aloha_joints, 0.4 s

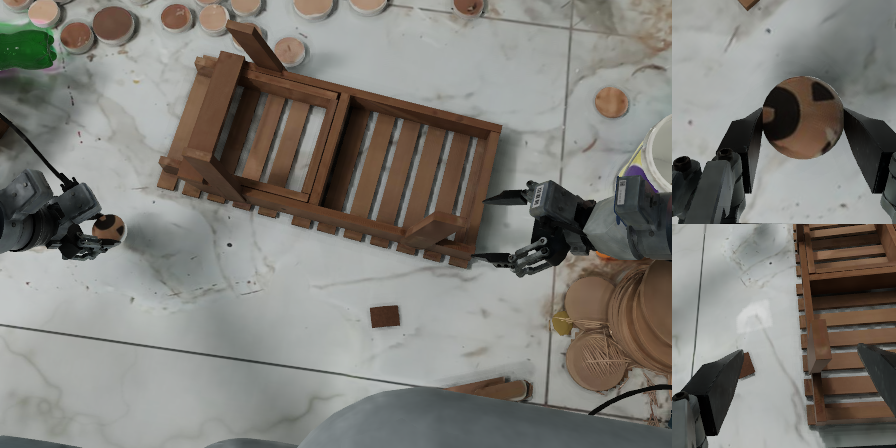R joints -45 45 -9 88 14 -11 -60, 398 -77 224, 4 77 -64, 100 -9 -5, 77. L joints 67 -28 -2 -68 -22 8 41, 347 465 61, 29 -32 -90, -73 -69 1, 49. Camera 93 63 1179, 28 5 -96, 18 -98 0
[1.161, -0.497, -0.036, -1.180, -0.376, 0.133, 0.712, 0.49, -0.785, 0.794, -0.156, 1.544, 0.253, -0.184, -1.045, 0.76]

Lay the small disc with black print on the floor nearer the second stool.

[0.932, -0.635, -0.006, -0.754, -0.235, -0.056, 0.867, 0.06, -0.785, 0.794, -0.156, 1.544, 0.253, -0.184, -1.045, 0.77]
